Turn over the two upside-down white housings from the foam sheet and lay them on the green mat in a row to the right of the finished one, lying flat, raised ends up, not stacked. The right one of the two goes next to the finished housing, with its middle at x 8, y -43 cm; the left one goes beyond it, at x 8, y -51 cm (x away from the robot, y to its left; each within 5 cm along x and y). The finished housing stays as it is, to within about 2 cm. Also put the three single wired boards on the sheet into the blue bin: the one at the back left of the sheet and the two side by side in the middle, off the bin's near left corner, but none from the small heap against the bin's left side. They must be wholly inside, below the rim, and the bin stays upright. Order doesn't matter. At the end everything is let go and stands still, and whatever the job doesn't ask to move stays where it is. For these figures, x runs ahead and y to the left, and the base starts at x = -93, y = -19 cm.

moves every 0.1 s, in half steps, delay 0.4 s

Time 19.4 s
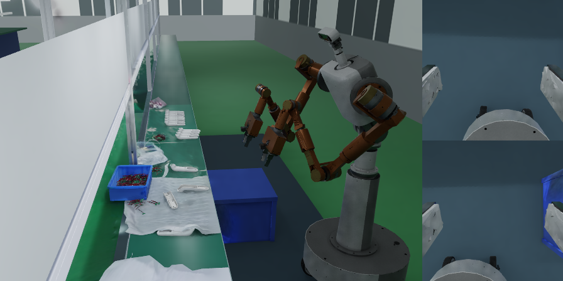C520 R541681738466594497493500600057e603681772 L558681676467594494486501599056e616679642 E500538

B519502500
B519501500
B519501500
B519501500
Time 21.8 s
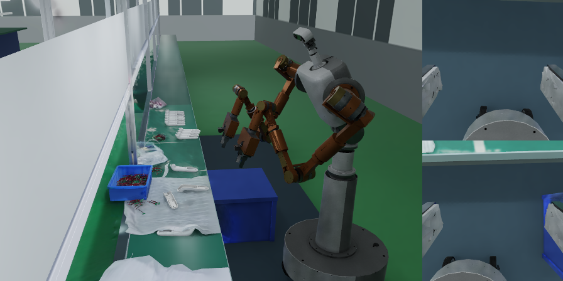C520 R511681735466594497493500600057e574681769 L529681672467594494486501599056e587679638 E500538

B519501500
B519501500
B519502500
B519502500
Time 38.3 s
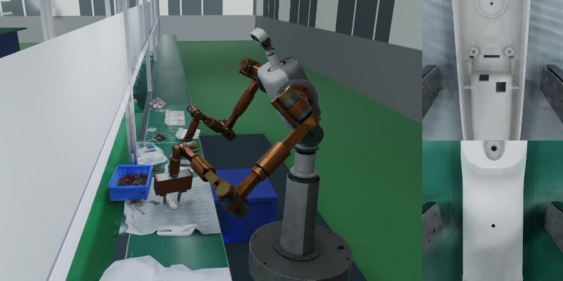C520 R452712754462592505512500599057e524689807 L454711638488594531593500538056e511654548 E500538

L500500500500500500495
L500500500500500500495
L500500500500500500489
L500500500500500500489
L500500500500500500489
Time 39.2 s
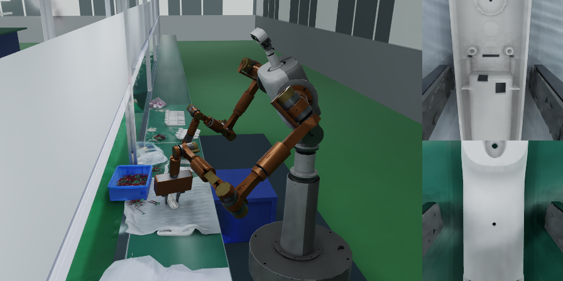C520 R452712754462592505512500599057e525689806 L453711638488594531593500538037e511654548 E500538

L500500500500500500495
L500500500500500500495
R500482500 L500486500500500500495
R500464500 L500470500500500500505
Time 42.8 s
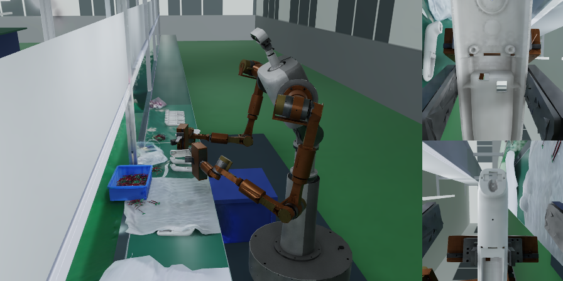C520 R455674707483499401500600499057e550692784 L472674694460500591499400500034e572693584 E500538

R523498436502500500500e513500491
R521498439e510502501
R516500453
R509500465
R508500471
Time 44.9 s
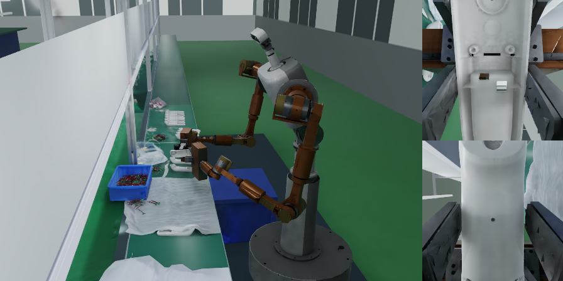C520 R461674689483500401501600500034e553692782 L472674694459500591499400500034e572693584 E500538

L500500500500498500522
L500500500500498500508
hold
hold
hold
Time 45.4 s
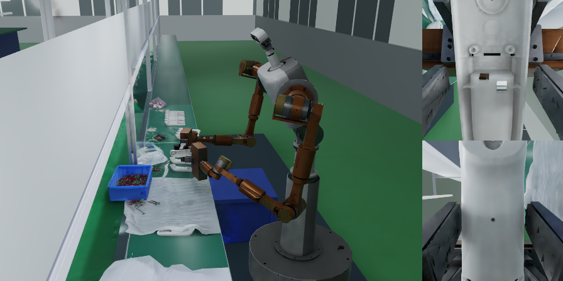C520 R461674689483500401501600500034e553692782 L472674694459501591499400500051e572693584 E500538

R497500518 L507500485
R491500535502500500500 L513500467
R487512567520502502500 L503508442484510503495
R484522593538506503500e472510592 L490512423471518508495
R483532609554510506500e461506607 L463514415457526512489
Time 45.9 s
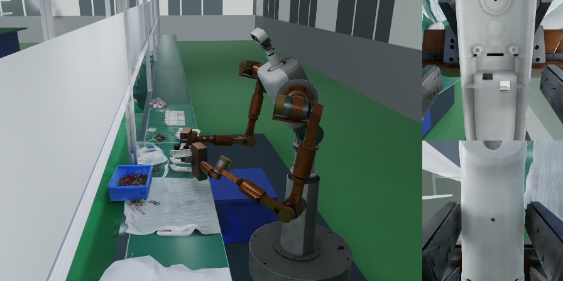C520 R461674690484500401501600500034e552692785 L472674693459500591499400500056e571693581 E500538

R485538613564512507500 L447520415447532512489
R482538615568512506500 L435514414445534515489
R482536617568512506500 L437514414443534515489
R482536617568512508500 L437514415443534515489
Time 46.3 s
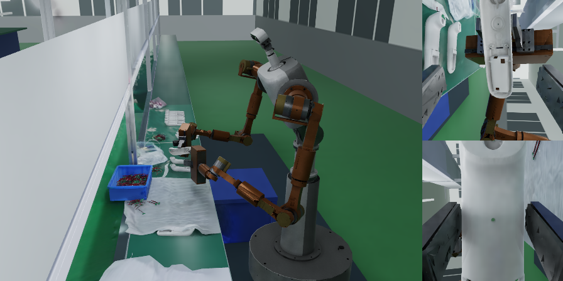C520 R458677705480519404501598519034e548693795 L472676680468513594502401515048e564689570 E500538

R482536617568510506500 L437514415445534514492e373414480
R483532615568510506500 L437512415445534514500e384414496
R481530615566512507500 L437512415445534514500
R483530615566512505500 L435512414445534514500
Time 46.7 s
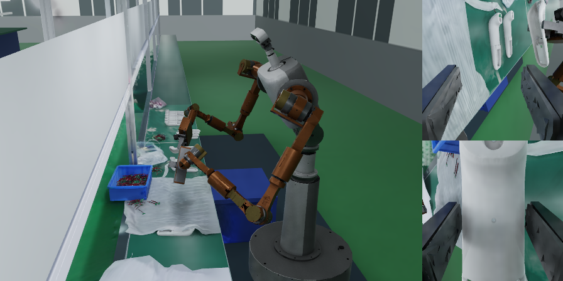C520 R455686729472561426502577563034e536691813 L460681662488549586520416550031e533674553 E500538

R484532617568512506500 L437512415443534513500
R484542599556510505500e477488516 L437512417443534513500
R487556581546508504500e503500512 L437512417445534514500
R495564542524504502500 L440518421447532514500
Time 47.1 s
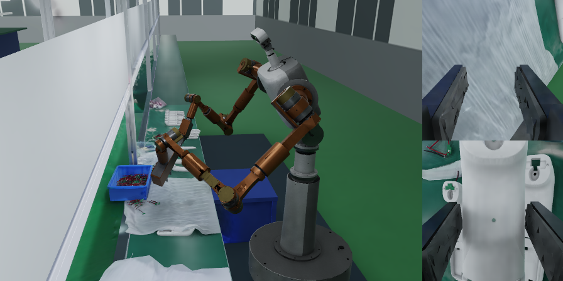C520 R452694757465589473507532595034e521685824 L446686642503582556546449572026e508654552 E500538

R499564510506502500500 L444526425451530512500
R502548502 L460552449465520509500
R502532500 L476574470479512506500
R502514500 L493570487490506501500e511532519
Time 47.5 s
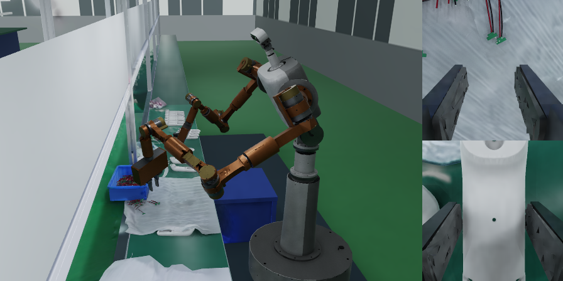C520 R450704773461592504512501599034e518683828 L434690624504598517568485571026e494641558 E500538

L498552496e511530515
Re507504491 L502526502
Re507504491 L502508500
hold
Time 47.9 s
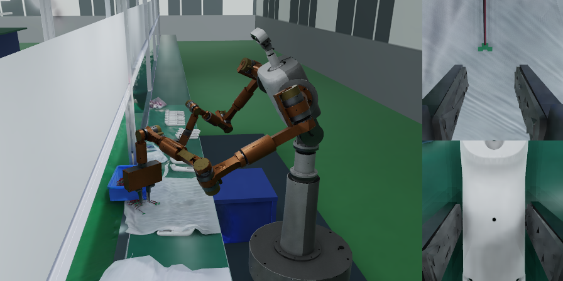C520 R449711774461592505513500599034e522685829 L428700616500600500576500565026e491639562 E500538

hold
hold
R500500500500500500523 L494516500
R500500500500500500523 L490530501502502500500
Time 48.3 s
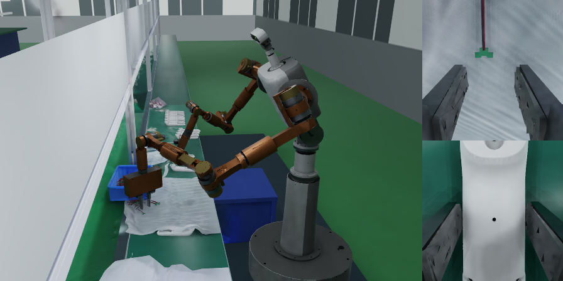C520 R450712774461592505513500599034e523685829 L428705616501600499576500565026e492642564 E500538

R500500500500500500508 L492532499
L494530500
L496524502
L500520502
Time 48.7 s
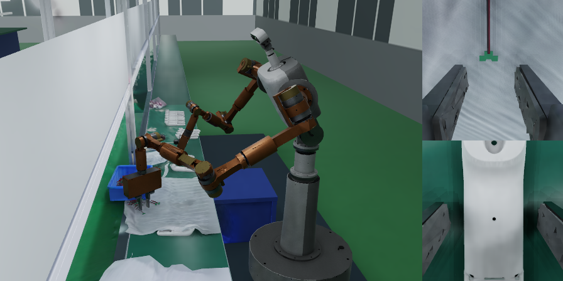C520 R450712774461592505513500599052e523685829 L427707616500600499576500565026e492642564 E500538

L500510500
hold
hold
hold
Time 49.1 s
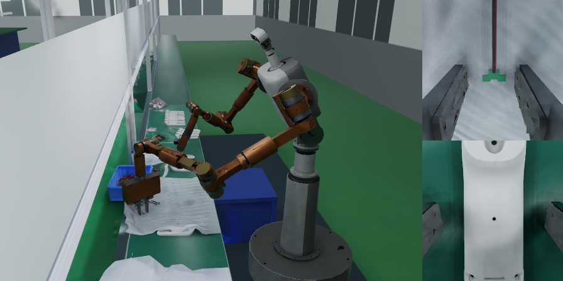C520 R450712774461592505513500599057e523685829 L426713616500600500577500564026e493644566 E500538

L500500500500502500495
L500500500500502500495
L500500500500500500489
L500502500500500500489
L500500500500500500492
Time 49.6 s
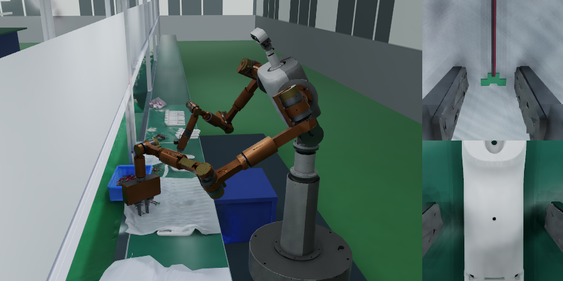C520 R450712774461592505513500599057e523685829 L426713616500600500577500564023e493644566 E500538

L500500500500500500492
L500500500500500500495
L500500500500500500505
R500486500 L500484502
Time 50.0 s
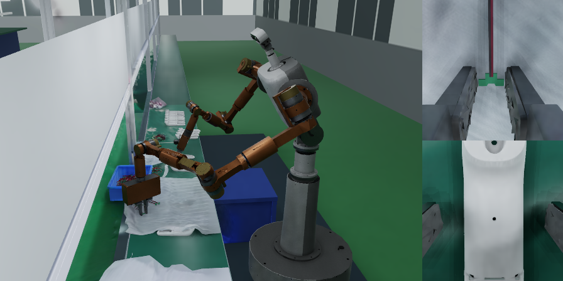C520 R450712774461592505513500599057e523685829 L426713616500600500577500564015e493644566 E500538

R500472500 L500470502
R502444500 L488452523504484504500
R506420500 L477440542505468510500
R510414499 L465426563509456515500
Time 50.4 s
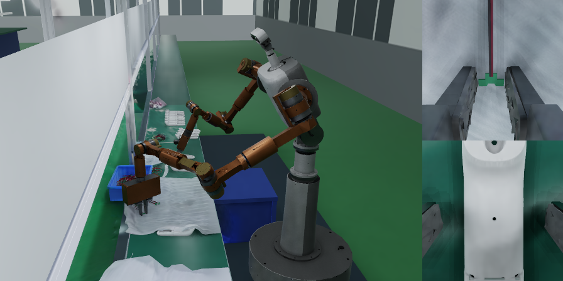C520 R450711774462592506513499599057e522685828 L426713616501600500577500564015e493644566 E500538

R514416499e461490461 L460416577511446517500
R512436501e475494462 L455422587509448517500
R508458499 L453434590509454517500
R504480498 L448462600507460515500e480492597
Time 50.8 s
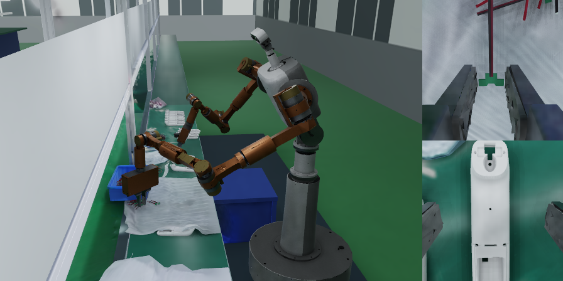C520 R452697774462592506513499599057e516683824 L422701624494600503561502579015e490641570 E500538

R500494498 L445486608507466513500e483492615
L460512591505478508500
L471528562504486504500
Re509506489 L483546531502490502500
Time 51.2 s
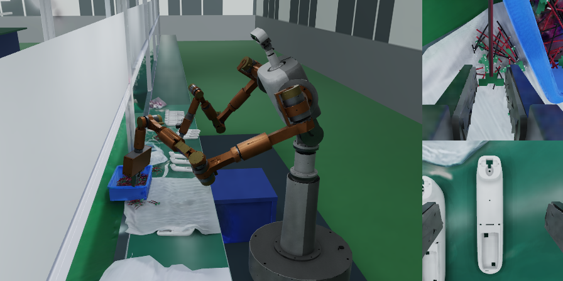C520 R453687774461592505513500599057e511682820 L411688641480598503528502596015e486638583 E500538

Re509506487 L495558516
L500554506
L502544500
L502524500
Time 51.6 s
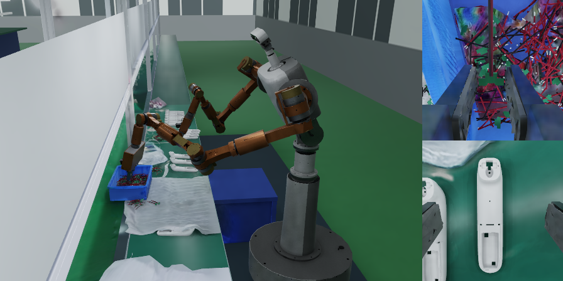C520 R453687774461592505513500599057e511682819 L404691656476597504516500599015e484638597 E500538

L502508500
hold
hold
hold
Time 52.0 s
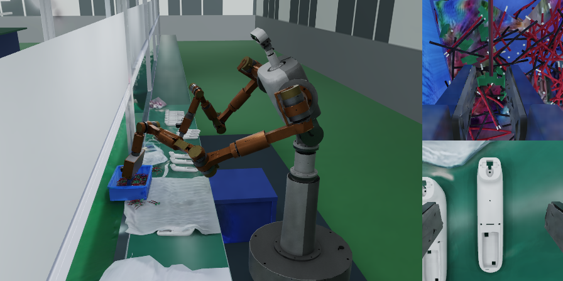C520 R453687774461592505513500599057e512682818 L404701657476597504515500599015e486641600 E500538

L500500500500500500514
L500500500500500500511
hold
hold
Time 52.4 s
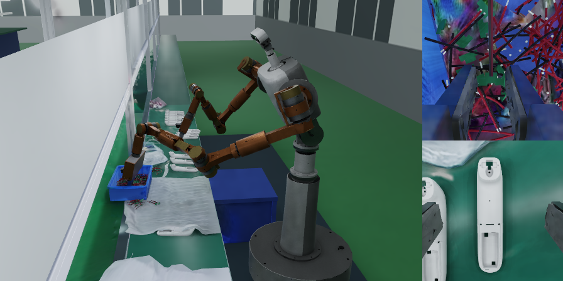C520 R453687774461592505513500599057e512682818 L404702657476597504515500599015e486642600 E500538

hold
hold
hold
L500484500
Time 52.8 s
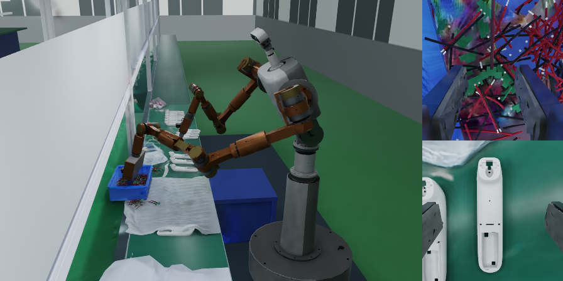C520 R453687774461592505513500599057e512682818 L404702657476597504515500599026e486641600 E500538

L500470500
L508446497
L517428489500500498500
L546448472498502494500
L576474456497504490500
L597496441497506486500
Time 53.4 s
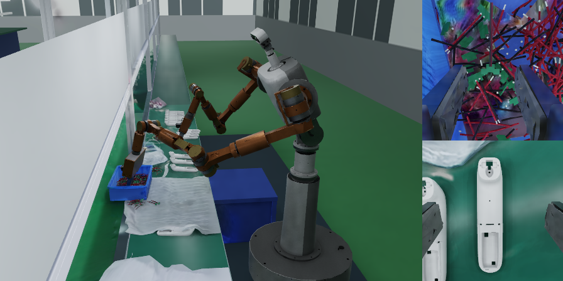C520 R453687774461592505513500599057e512682818 L405698657476597503515500599026e485641599 E500538

L603502440497506486500
L593526445497504488500e540556447
L580546452499504490500e545560457
L561574465499504492500
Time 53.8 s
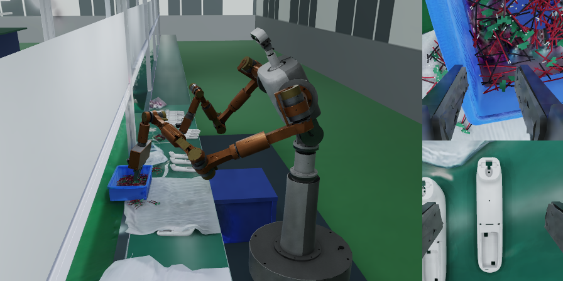C520 R454687774461592505513500599057e512682818 L419688649482598503519501598026e487643589 E500538

L544590475498502494500
L527570484
L519546489500500496500
L508520497
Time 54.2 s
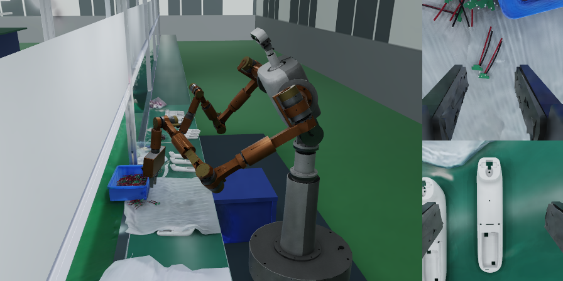C520 R453687774461592505513500599057e512682818 L436696639490599502522500598026e495652579 E500538

L502504500
hold
hold
L500512500498502500500
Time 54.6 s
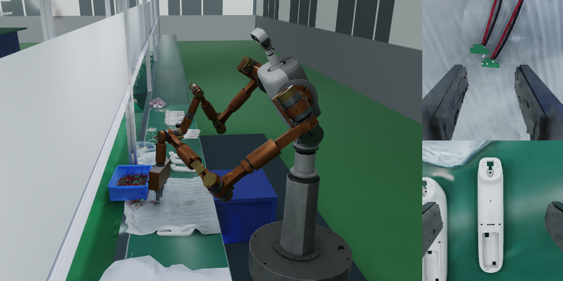C520 R453687774461592505513500599057e512682818 L440707637493600502522500598026e500658576 E500538

L498524500498504502500
L500526500
L502522500500502500500
L500518500
L500516500
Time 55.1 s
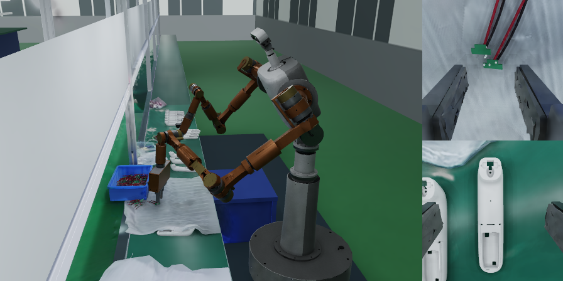C520 R453687774461592505513500599057e512682818 L440708637492600501523501597026e500658575 E500538

L500508500
hold
hold
hold
